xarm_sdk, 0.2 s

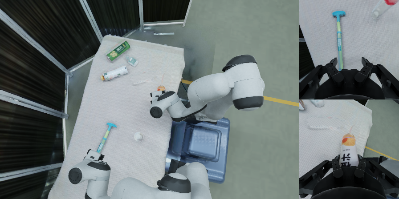R 299 -220 112, -3 -48 -88, -90 -37 24, 57. L 573 292 160, -1 -10 -100, -99 12 0, 85. Camera 304 94 1304, 6 -23 -97, -96 -28 0
right.set_servo_cartesian([299.1, -220.0, 111.9, 164.7, -24.7, -60.8])
right.set_gripper_position(566)
left.set_servo_cartesian([573.3, 292.2, 160.3, -180.0, -5.5, -96.8])
left.set_gripper_position(850)

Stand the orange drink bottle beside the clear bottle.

right.set_servo_cartesian([307.2, -202.0, 135.5, 166.3, -15.9, -64.3])
right.set_gripper_position(169)
left.set_servo_cartesian([573.3, 292.1, 160.2, -180.0, -5.5, -96.8])
